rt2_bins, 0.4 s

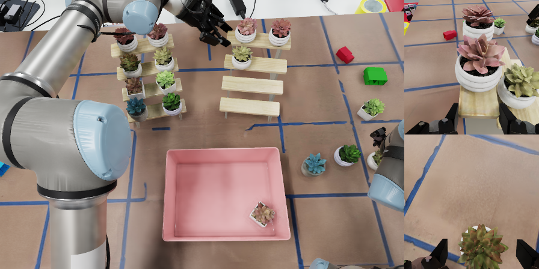R 409 -530 53, 13 -35 -93, -94 -35 0, 84. L 778 -81 178, -12 -76 -64, -99 15 0, 51. Camera 165 -18 802, 41 3 -91, -1 -100 -4

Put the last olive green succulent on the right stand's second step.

0 128 128 113 128 128 128 10 128 128 128 128 128 128 222
